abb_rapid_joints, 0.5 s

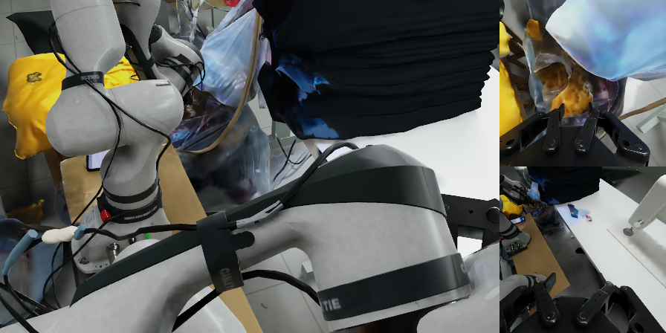R joints 17 -69 -44 -141 -11 96 -65, 278 -370 936, 30 46 -84, 83 -55 0, 89. L joints 96 39 -36 -135 -54 202 67, 212 744 497, 21 36 -91, 85 -52 -1, 54. Camera -49 -618 1465, 26 70 -67, 94 -35 0
T_ROB_R: MoveAbsJ [17.1,-69.3,-44.3,-141.1,-11.5,95.6,-65.4], vmax, fine, tool0;
T_ROB_R: g_MoveTo 89.2;
T_ROB_L: MoveAbsJ [95.6,39.3,-36.4,-134.7,-53.7,201.8,67.3], vmax, fine, tool0;
T_ROB_L: g_MoveTo 53.8;

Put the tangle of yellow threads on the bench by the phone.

T_ROB_R: g_MoveTo 88.8;
T_ROB_L: MoveAbsJ [56.7,19.4,2.4,-143.6,-48.7,178.5,58.1], vmax, fine, tool0;
T_ROB_L: g_MoveTo 13.5;
